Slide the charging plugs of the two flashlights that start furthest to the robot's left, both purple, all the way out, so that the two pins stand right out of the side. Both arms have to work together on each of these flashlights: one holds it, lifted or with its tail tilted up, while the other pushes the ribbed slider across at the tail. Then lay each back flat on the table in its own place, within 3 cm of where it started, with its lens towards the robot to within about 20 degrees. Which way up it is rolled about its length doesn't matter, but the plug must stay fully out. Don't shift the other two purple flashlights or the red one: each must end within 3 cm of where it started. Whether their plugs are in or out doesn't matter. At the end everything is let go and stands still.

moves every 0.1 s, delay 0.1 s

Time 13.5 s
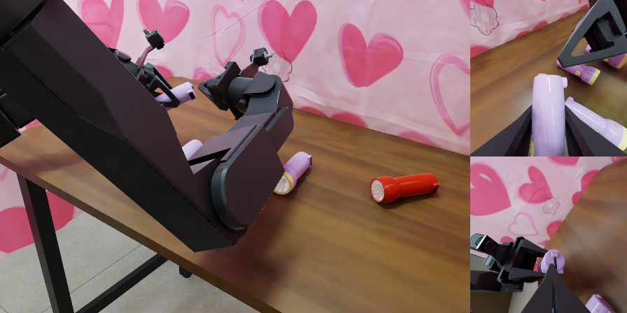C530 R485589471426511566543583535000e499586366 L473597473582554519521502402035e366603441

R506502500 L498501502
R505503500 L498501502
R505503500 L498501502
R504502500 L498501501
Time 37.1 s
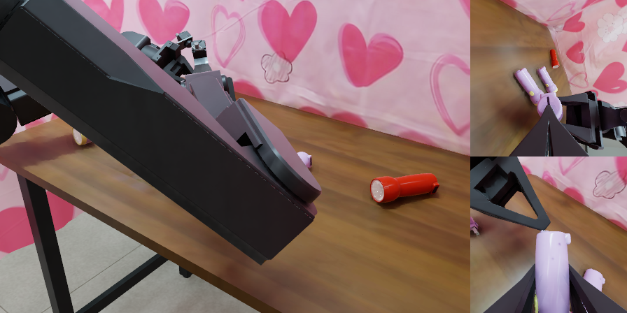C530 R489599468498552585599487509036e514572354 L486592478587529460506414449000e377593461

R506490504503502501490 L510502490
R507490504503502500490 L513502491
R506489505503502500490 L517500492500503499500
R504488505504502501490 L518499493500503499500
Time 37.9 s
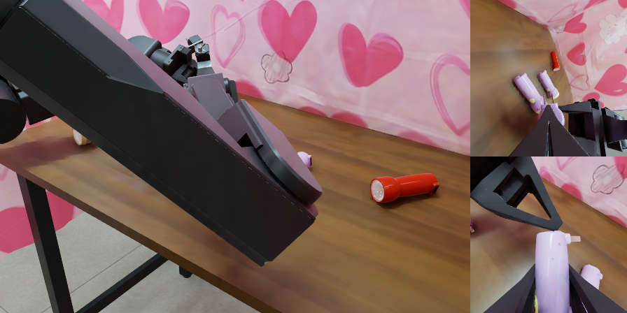C530 R491600468500553585599487508036e514572353 L492593478587529460505414449000e382591461

R501487506504501501490 L505492505
R501488506504501501490 L503491507
R501488506504501501490 L501491509
R502488505504501501490 L500491510
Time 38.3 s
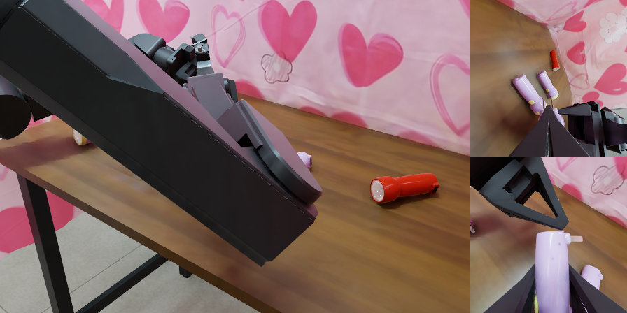C530 R491600468500553585599487508036e514572353 L493592479586529458504414449000e383590463

R502488505504501501490 L499491512
R502489505503501501490 L499490514
R503489505503502501490 L498491514
R503488505503502500490 L498493511
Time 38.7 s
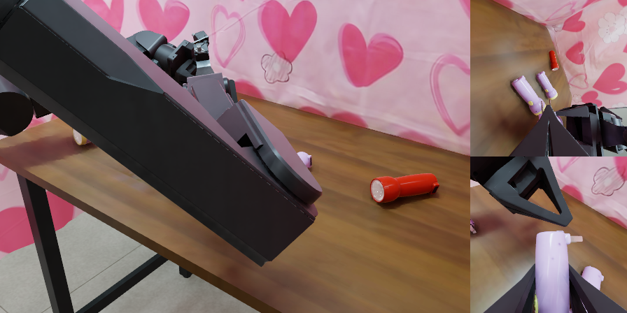C530 R491600468499552585599487509036e514572353 L494591480585529457504414449000e384589464

R502488505503501501490 L498494509
R502488505504501501490 L498495509
R503488505504501500490 L498495509
R503488505504502501490 L498495509
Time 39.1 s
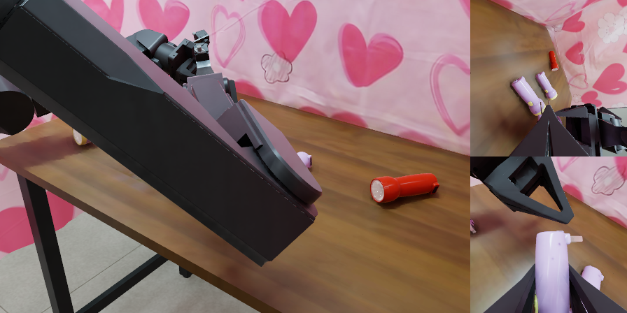C530 R491600468500553585599487508036e514572353 L494591480585529457504414449000e385588464

R503489505503502501490 L498494509
R502489505503501501490 L498494509
R502488505503501501490 L497495508
R503488505504502501490 L497498506
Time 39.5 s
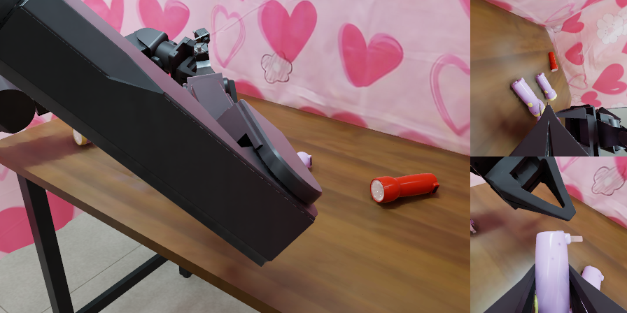C530 R491600468499553585599487509036e514572353 L494590481585529457503414449000e385588465

R503488505504502500490 L498499504
R502488505503501501490 L499499503
R502488505503501501490 L499499503
R503488505504501501490 L499499503
R503488505504501501490 L499499503
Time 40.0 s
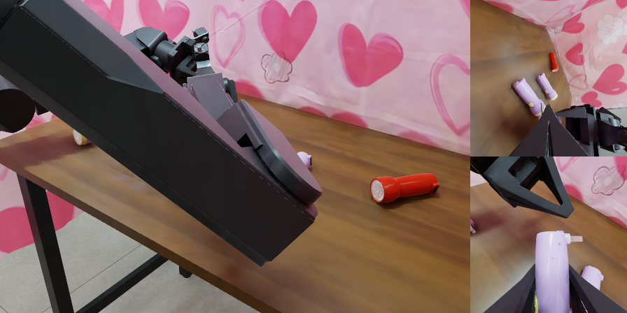C530 R491600468499553585599487508036e514572353 L494590482586529457504414449000e385588465

R503489505503502500490 L499499503
R504489505503502500490 L499499502
R503489505503501501490 L499499502
R502488505504501501490
